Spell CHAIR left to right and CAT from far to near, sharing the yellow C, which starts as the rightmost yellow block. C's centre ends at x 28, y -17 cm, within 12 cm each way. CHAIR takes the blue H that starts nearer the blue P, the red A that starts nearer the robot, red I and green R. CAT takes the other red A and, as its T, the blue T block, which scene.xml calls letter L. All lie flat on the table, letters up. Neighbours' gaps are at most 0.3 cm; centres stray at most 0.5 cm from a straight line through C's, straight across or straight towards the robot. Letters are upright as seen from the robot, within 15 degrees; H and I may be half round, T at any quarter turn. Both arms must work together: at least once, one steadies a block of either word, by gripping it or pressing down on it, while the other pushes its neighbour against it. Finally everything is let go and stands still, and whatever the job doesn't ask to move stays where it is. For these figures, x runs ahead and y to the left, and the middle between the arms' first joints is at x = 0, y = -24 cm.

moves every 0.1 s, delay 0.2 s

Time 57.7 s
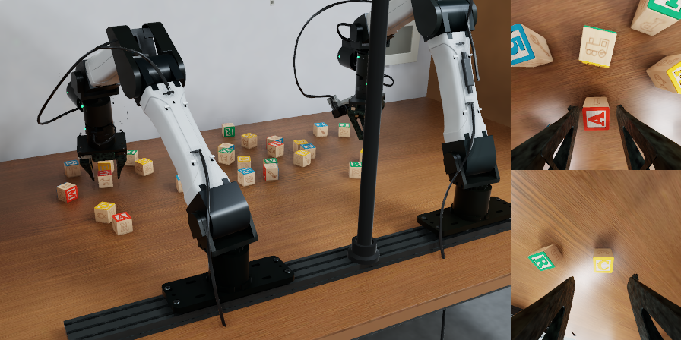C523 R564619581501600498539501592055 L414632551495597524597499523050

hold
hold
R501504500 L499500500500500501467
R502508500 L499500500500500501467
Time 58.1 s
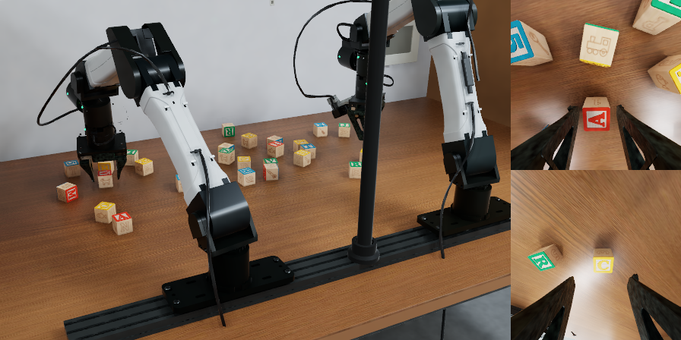C523 R564619581501600498539501592055 L414633551496597524597499523050

R504516499 L496488504502500503485
R505522498 L493477508503500504489
R504525498 L494465507504500504489
R503526499 L495454507504500504489
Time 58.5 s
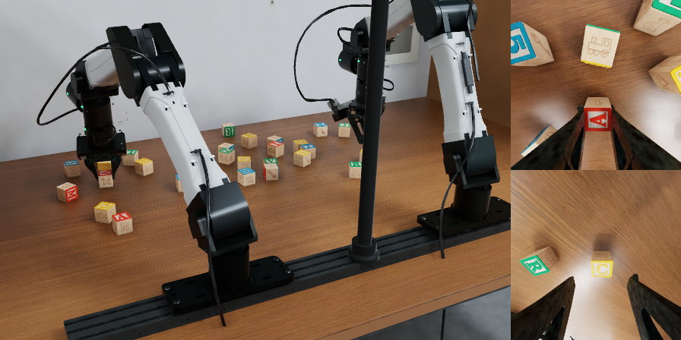C523 R564622582501600499540500592055 L414633551495597524597499524029

R501520501 L501454501502500502490
R501515501 L503453498501501501490
R500507501 L513458494502507502490
R500503501 L521460492505512504490
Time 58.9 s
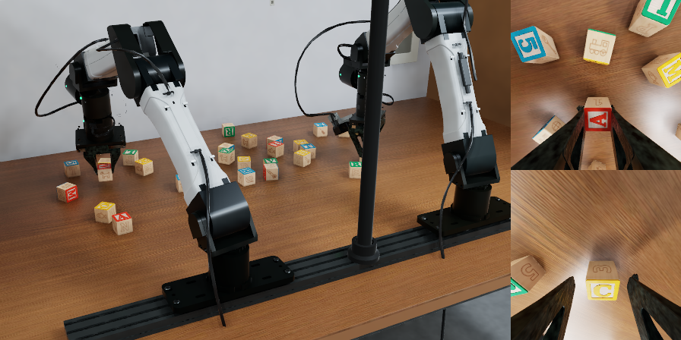C523 R565630582501600498540501592055 L414628550497598520597498524029

L543464480506523503490
L559468472506531503490
L575470469506539502490
L581472469507543501490
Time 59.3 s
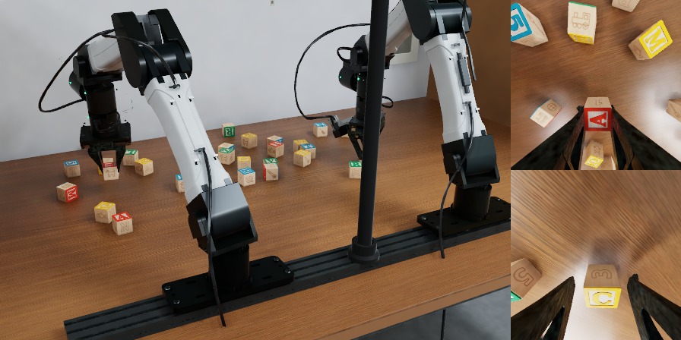C523 R565632582501600498540501592055 L421624542499598518599498515029

L582474467508545500490
L582476466508545500490
L582479465508546500490
L583482465508546499490
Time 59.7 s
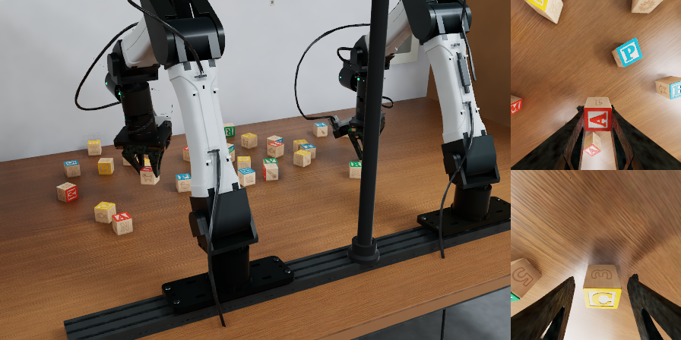C523 R565632582501600498539501592055 L446621527507598517597497476029

L582485463507545498490
L582487460506544498490
L575492462506540497490
L568496465505536497490
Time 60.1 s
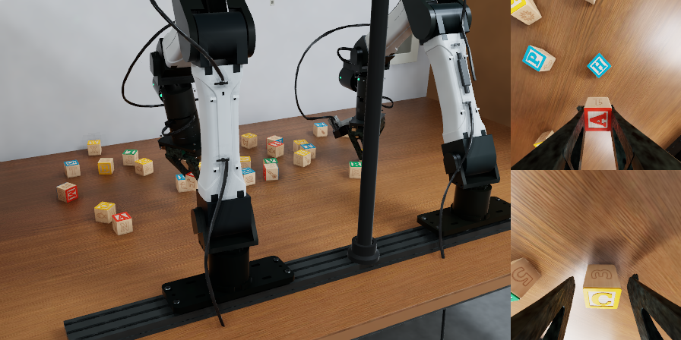C523 R565632582501600498539501592055 L471618514515598514577498436029

L549503474504526497490
L535508481503518497490
L520509490503510497490
L513507495503507497490
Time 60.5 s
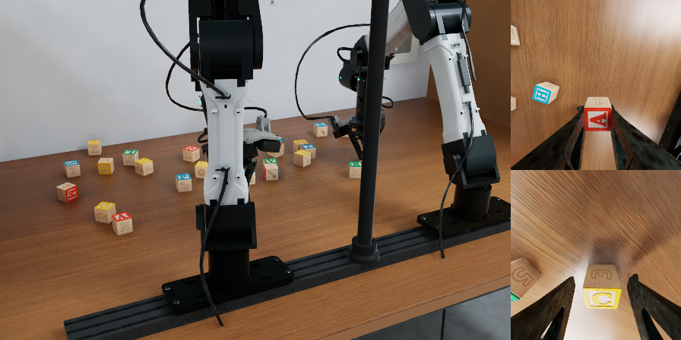C523 R565632582501600498539501592055 L490620503519598509551498414029

L509502498503505497490
L509499498503504497490
L508497498503504497490
L508497498502504497490
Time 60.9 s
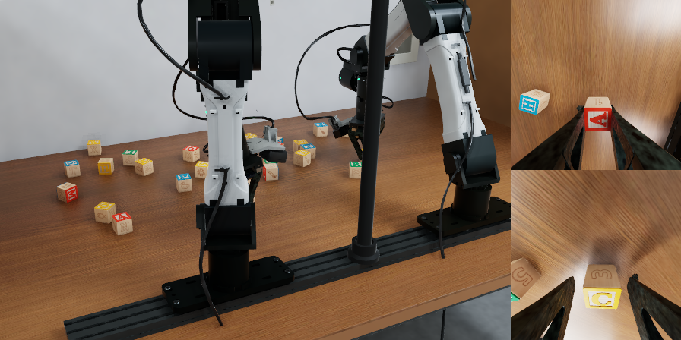C523 R565632582501600498539501592055 L492623502520598509547498412029

L508496498502504497490
L508496498502504497490
L507496498502503497490
L506496499502502498490
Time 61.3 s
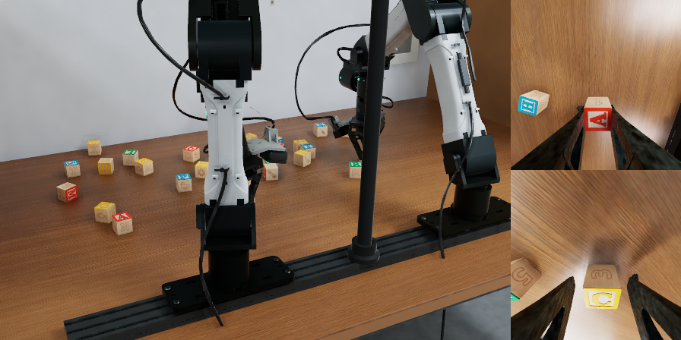C523 R565632582501600498539501592055 L493623501520598508546498411029

L504497500
L502499500
hold
hold
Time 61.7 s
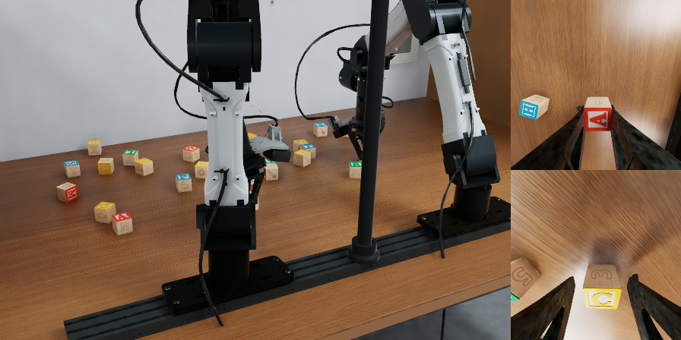C523 R565632582501600498539501592055 L494622501522597510544499410029

hold
L499503502
R500499500500499500500 L500506503
R500499500500499500463 L500512505
R500499500500499500463 L500518505
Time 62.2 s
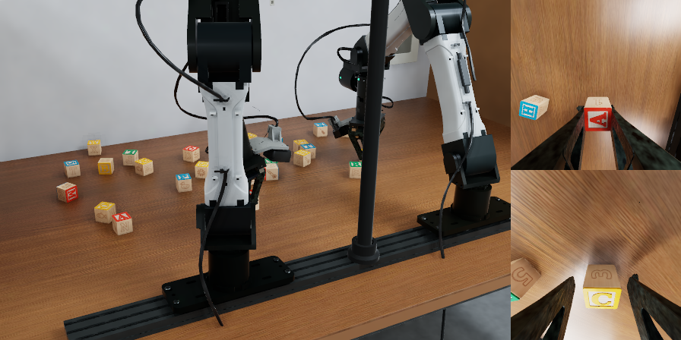C523 R565632582501600498539501592055 L494622501523597510544499410029

R497492506502499501483 L500524503
R495484512505499502489 L500526500496500500490
R496474511505500502489 L500522498496500500490
R498468505503500501489 L500518497496500500490
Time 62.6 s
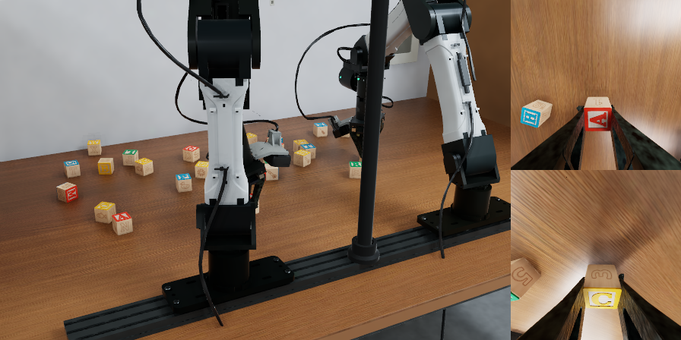C523 R565631583501600499539501592029 L494627504523597513544502410029

R499459501 L500513497497500500514
R499451501503500501490 L500509498
R493458492503502501490 L500507498497500500527
R488470482502504501490 L500506498497500500518
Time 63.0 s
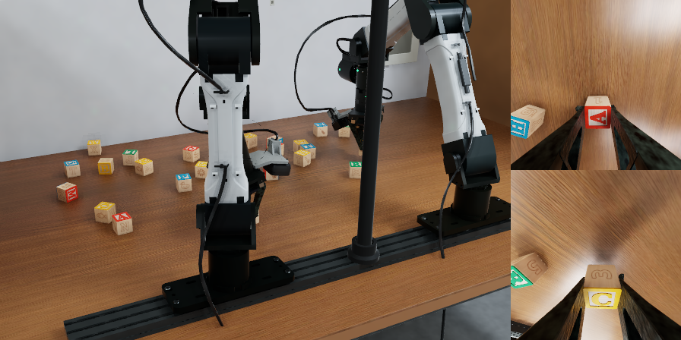C523 R565626583502600497539502592029 L494630504523597512544501410037

R475482468500509500490 L500495504500500500508
R460489457500512500490 L499483511502500500500
R450491447500516500490 L499472511
R447489445501520500490 L499463514505500500500
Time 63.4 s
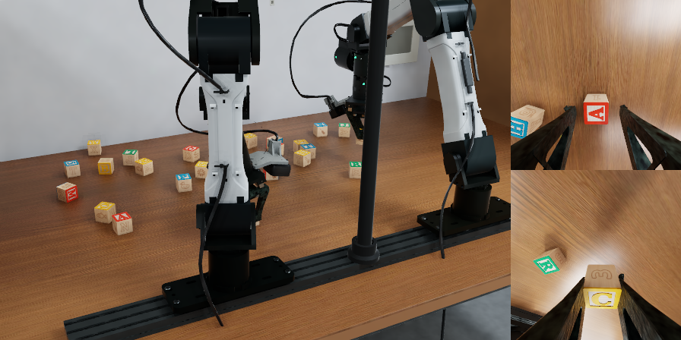C523 R560619579502600498541501591029 L494630504523597511544500410059

R446487445502523501490 L500470507506499502500
R446487445502525501490 L500480499506498504500
R448488444501526501490 L500490494511495512480
R448489444501527501490 L498498490516492520480
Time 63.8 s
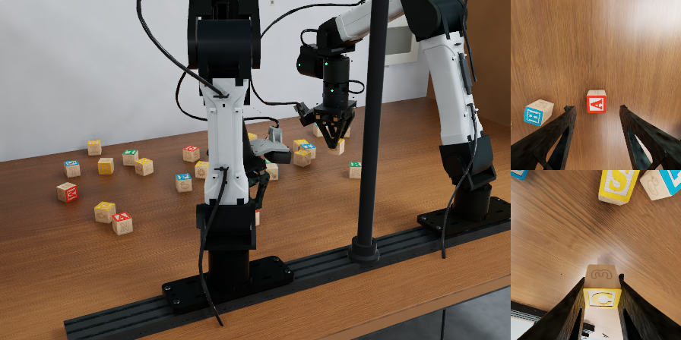C523 R541618562503600497551501586029 L495623504523596513543502410059

R447488446502527501490 L496500488524488528460
R445489448502527501490 L491499490531484534468
R444494448501527501490 L485500491533482535477
R447499447500527499490 L478501495535480535492
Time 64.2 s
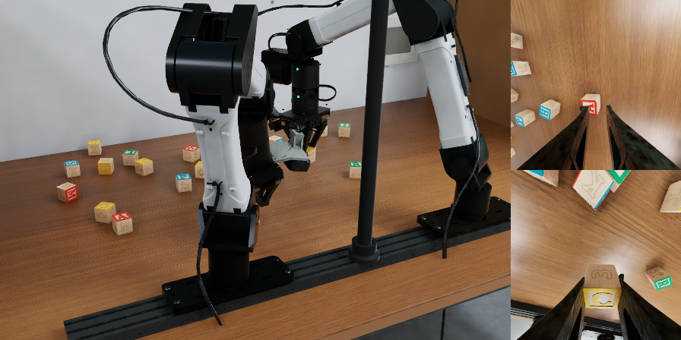C523 R522616544502600499566500575029 L501622500508594534537528411015

R448499448500526499490 L474506501531480529500
R449499450500526500490 L473510504526482522500
R457506458501523500490 L475512505518484515500
R467513466501520500490 L479512504512488510500
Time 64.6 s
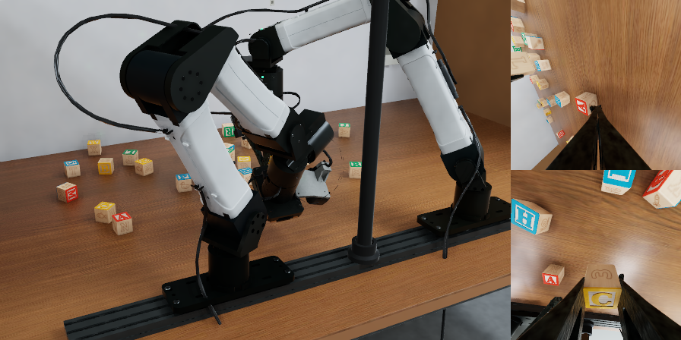C523 R502616527502600499579499561029 L502627497483578560527562426000

R482520479501515499490 L484504504508491506500
R492523489501511499490 L487499502506493505500
R496517495501507500490 L490495503505495504500
R502514496501504498490 L491495503505495503500
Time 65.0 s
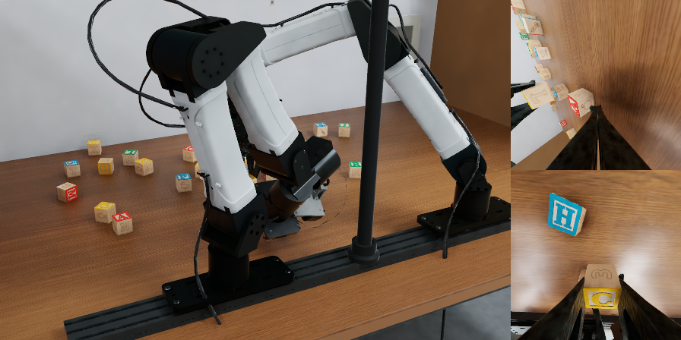C523 R491621517502600499588499548029 L498632497472571564528570434000

R506511495500502497490 L492496503504496503500
R506509495500502497490 L492496503504496503500
R505507495501501497490 L493496502504496503500
R505506496 L495497501503497502500
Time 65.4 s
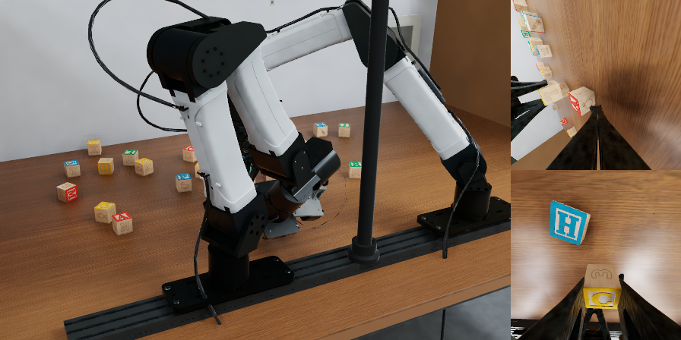C523 R490624517500600499590500544029 L498632497471570565528572436000

R505506496 L497498501
R505505496
R504504496
R503503498
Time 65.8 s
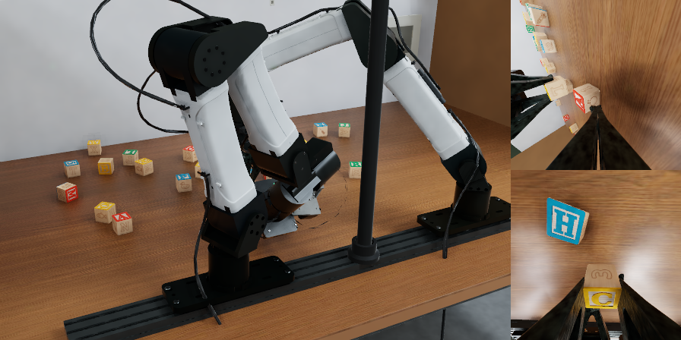C523 R490624517501600499590500544029 L496631498467567567528574439000

R502502500
R501501501
hold
hold
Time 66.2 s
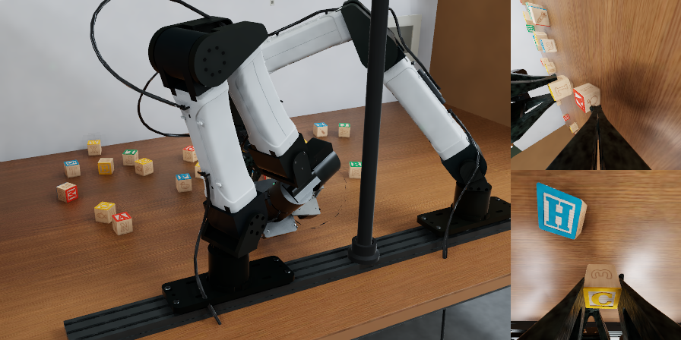C523 R491625516502600498590499544029 L496631498467567567528574439000

hold
hold
R499502500 L501501500
R498505499 L502502501
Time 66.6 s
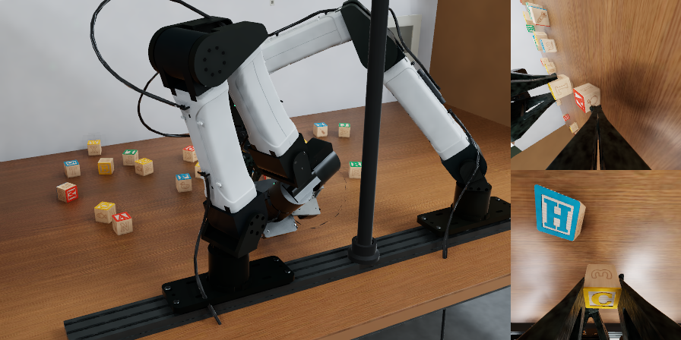C523 R491625516503600499590498544029 L496631498467567567528574439000

R495511499 L502502501
R494515499 L500503500499500500500
R494515499 L499501501499499500500
R495511499 L498501501
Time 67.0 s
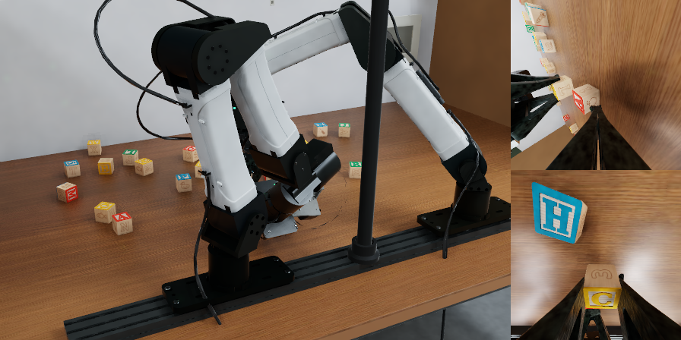C523 R490627516503600499590498544029 L496632498467567567528574439000

R496507499 L497501503
R497505500 L497500506
R498505500 L495501508
R500507500 L495502508
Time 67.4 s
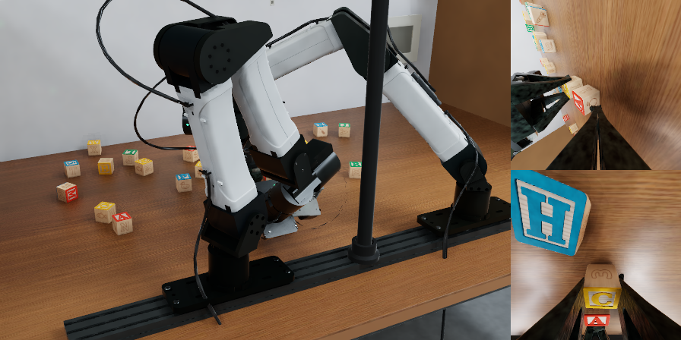C523 R489632516503600499590497544029 L496632499467567567529575440000

R500507500 L496502509497502501500
R501507500 L497502509497503501500
R501507500 L497502510497503501500
R501507500 L498502510497503501500
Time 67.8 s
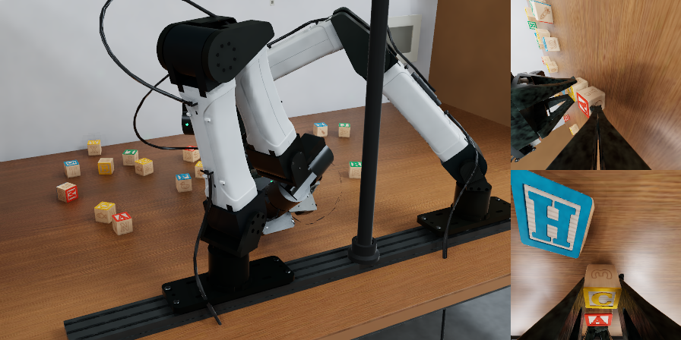C523 R489632516502600500590498544029 L495631502466566567531575442000

R501507500 L498502507496503501500
R501507500 L499502506497503500500
R501506500 L501501506498503499500
R502507499 L501501506498503500500
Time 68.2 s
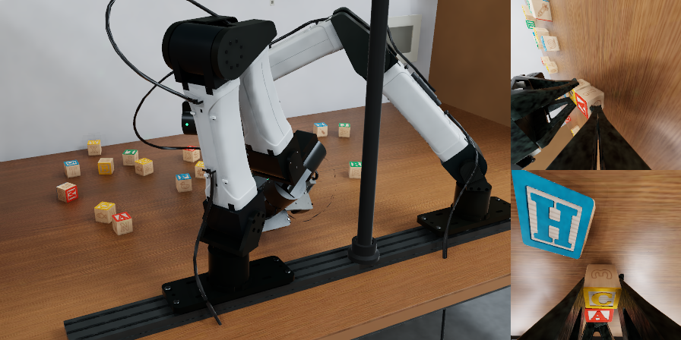C523 R488632516502600500590498544029 L493632504466566566529575440000

R503507499 L500500505
R503507498 L500499504
R504507498 L500499504
R504507498 L500498504
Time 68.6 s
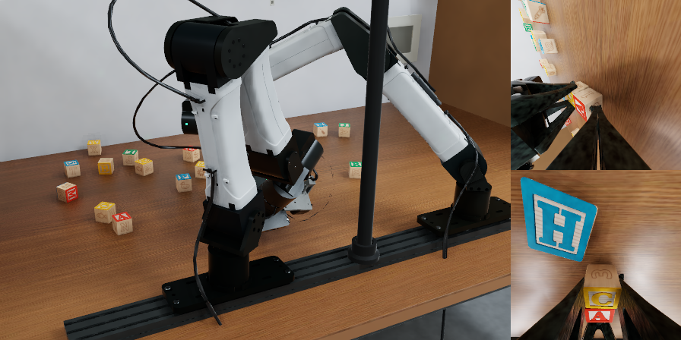C523 R488632516501600500590499544029 L493632505467568566528574438000

R504507498 L500498504
R504506498 L500498504
R504507498 L501497503
R504507498 L501497503
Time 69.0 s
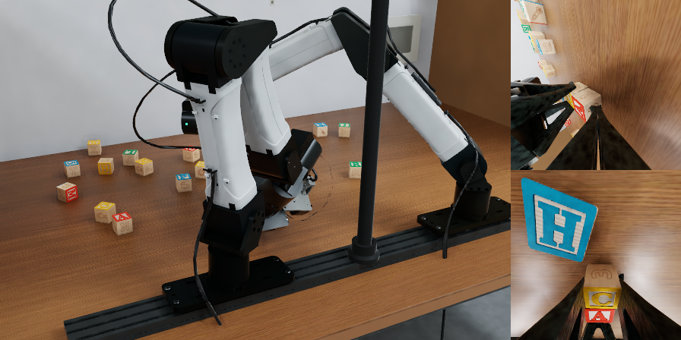C523 R488632516501600500590499544029 L493633505468568565527573437000

R504506498 L501497503
R504507498 L501497503
R504507498 L501497503
R504507498 L501497503
R504506498 L501497503
R504507498 L501497503
R504507498 L501497503
R504506498 L501497503
R504506498 L501497503
R504506498 L501497503
R504507497 L501498502
R504507497 L501498502
R505507497 L501498502
R505507497 L501498502
R505507497 L501498501
R505507497498501498490
R505507496497501498490
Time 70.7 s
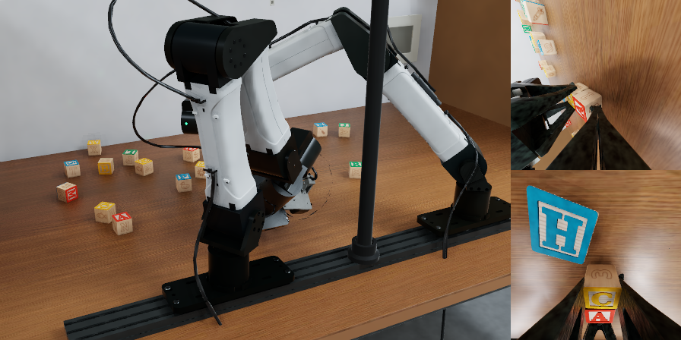C523 R488632517501600501590499544029 L493632506468568566527573437000

R505507496497500498490
R505507496497500498490
R505504496497500498490 L502498498501500499500
R505502496497500498490 L505496496502500499500
R505501496498500498514 L506493490
R505500497 L506493484
R504499497498500499540 L504493479499498499500
R503498497497500499540 L503491479498498499500
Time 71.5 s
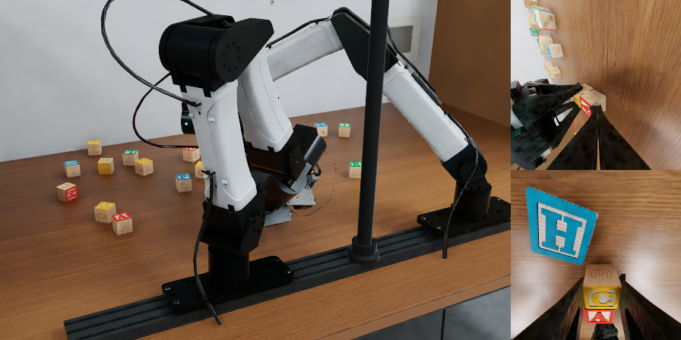C523 R488632517501600502590498544037 L495629505468566568527575439000

R497482497498500501527 L504488484500497498500
R491466498498500504508 L504486488501498497500
R487452499499500506500 L502488491500498497500
R485444500499500507500 L500489493499498497500
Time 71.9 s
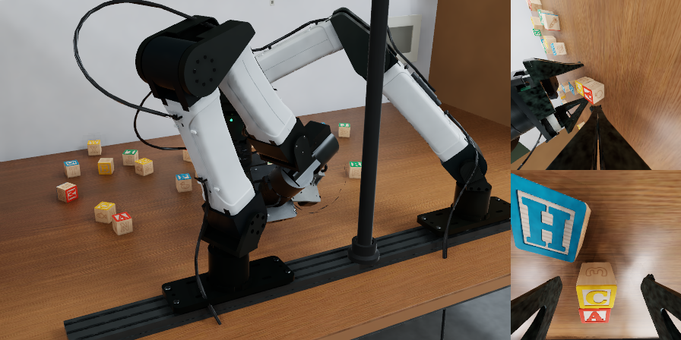C523 R489631516504600501590496544083 L496624500467567567525575438000

R494452500498501504500 L500494494
R500461500498501503500 L500498494
R508473513499501503495 L500503493
R510476527500502505495 L499506493
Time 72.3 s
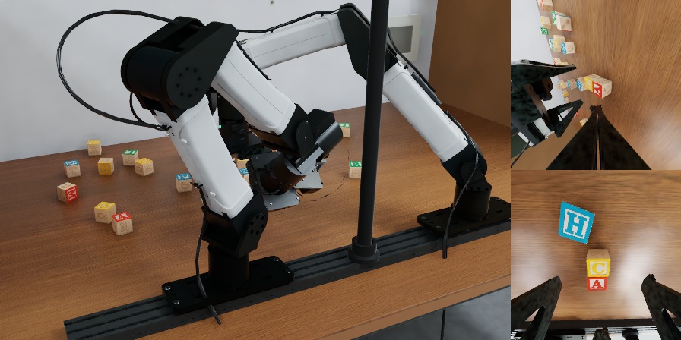C523 R489622517505600501590495544084 L497618500467566567528575440000

R521475549501502507484 L498507494496501500500
R531473567502502507487 L497506496495502499500
R537470578504502508481 L490501506487506496514
R538470580505500508487 L484497515479510492509
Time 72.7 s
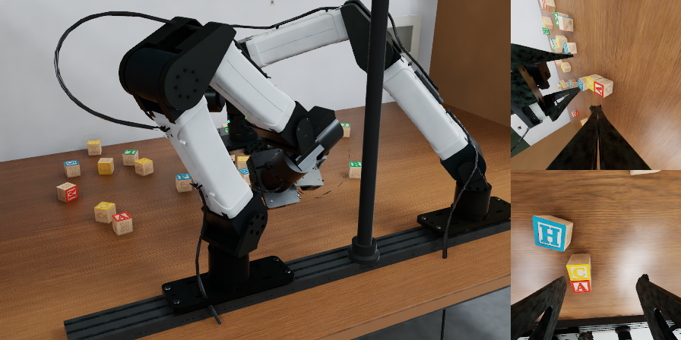C523 R495621525507600500591494540070 L497617500467566568529575441000

R539472579506498507488 L479493530465519487523
R540474578506497506493 L480495538453529483517
R542477578507497505500 L486505543448536480528
R542478578507497505500 L493513544450538475519
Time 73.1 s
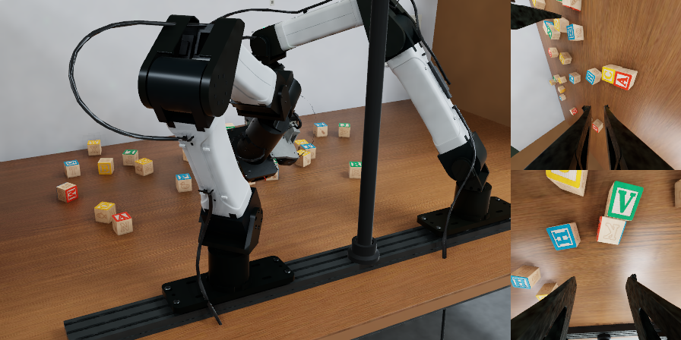C523 R508618551503600502594497533050 L484610510467579551537561430021

R539479575507497505500 L502523534462533477517
R534481574508497505500 L505528527474526480509
R524492559507496505500 L512529509484518485505
R518505544505496503500 L514529500490511488500
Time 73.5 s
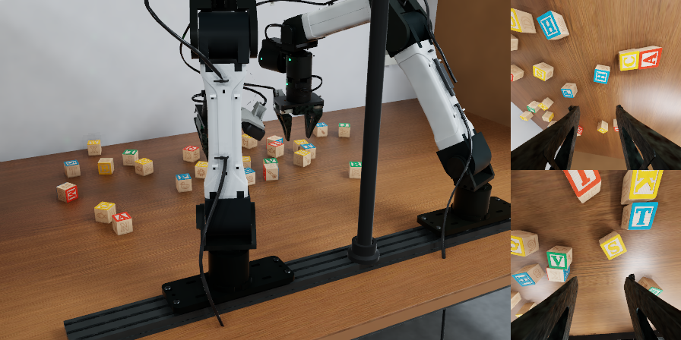C523 R524616575500600506596498529049 L474611526487599510522513403050

R510511525502496501500 L514523492493506490500
R502510513501496501500 L513519491494504491500
R499504507501496502500 L512517490494502491500
R501500505501497502500 L512517490494501491500
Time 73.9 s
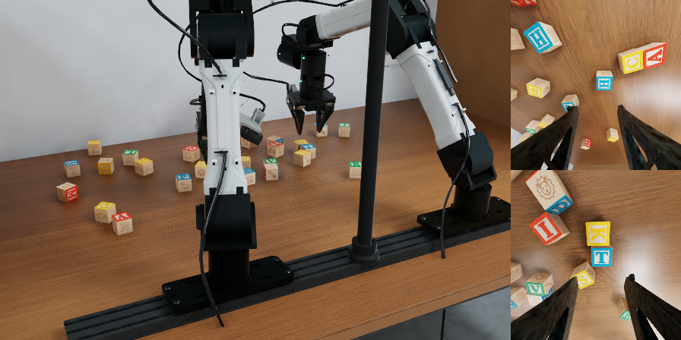C523 R530619588499600510596499529049 L475615529492600503512504401053

R502498503 L512517489494501491500
R502497501 L512517489494501492500
R501496502 L512517489494501492500
R502496502 L511516489494501493500
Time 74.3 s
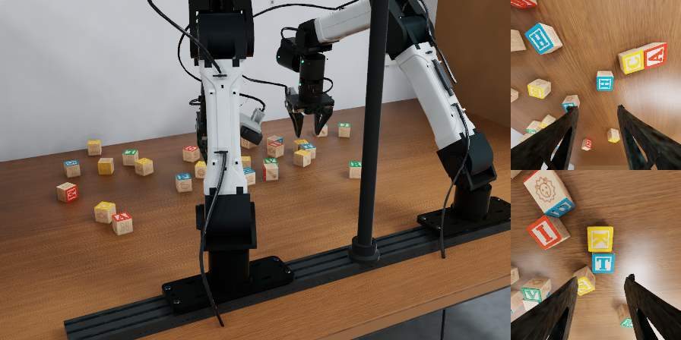C523 R530620589498599511595499531049 L475615529493600503511504401053

R502496502 L509512490495501494500
R500496501 L506507493497500496500
R501496501 L503503495
R501496502 L501501497
